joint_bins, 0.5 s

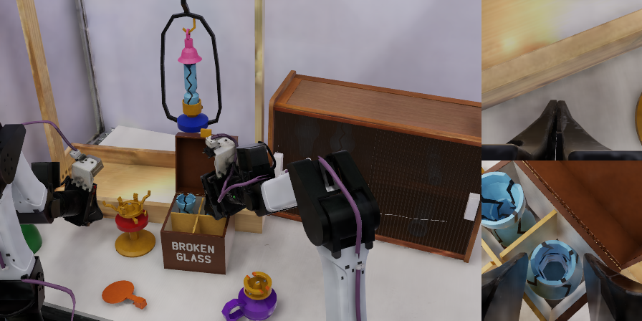R joints 39 106 64 16 -16 -11, 367 55 122, 47 77 -44, 86 -51 3, 45. L joints 19 89 20 36 28 17, 339 347 38, 85 -20 -48, -23 -97 1, 0. Camera -545 -301 884, 79 26 -55, 31 -95 0

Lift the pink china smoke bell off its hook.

130 104 130 107 149 136 134 125 141 141 130 122 126 0
